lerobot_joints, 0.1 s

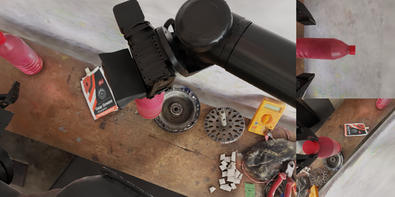R joints -96 -5 101 -89 -171 55 -71, 307 96 341, 0 0 -100, 77 -64 0, 30. L joints 49 27 10 -69 53 -58 -30, 187 522 149, 100 9 -1, 9 -100 0, 105. Camera 166 21 982, 18 10 -98, 48 -88 0
{"right_j1.pos": -95.9, "right_j2.pos": -4.7, "right_j3.pos": 100.5, "right_j4.pos": -89.3, "right_j5.pos": -171.1, "right_j6.pos": 55.0, "right_j7.pos": -70.9, "right_grip.pos": 29, "left_j1.pos": 49.2, "left_j2.pos": 26.8, "left_j3.pos": 9.6, "left_j4.pos": -68.6, "left_j5.pos": 53.1, "left_j6.pos": -58.3, "left_j7.pos": -30.0, "left_grip.pos": 100}

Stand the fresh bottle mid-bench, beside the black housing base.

{"right_j1.pos": -95.9, "right_j2.pos": -4.7, "right_j3.pos": 100.5, "right_j4.pos": -89.3, "right_j5.pos": -171.1, "right_j6.pos": 55.0, "right_j7.pos": -70.9, "right_grip.pos": 0, "left_j1.pos": 45.7, "left_j2.pos": 28.9, "left_j3.pos": 9.0, "left_j4.pos": -69.4, "left_j5.pos": 50.7, "left_j6.pos": -54.6, "left_j7.pos": -26.0, "left_grip.pos": 100}
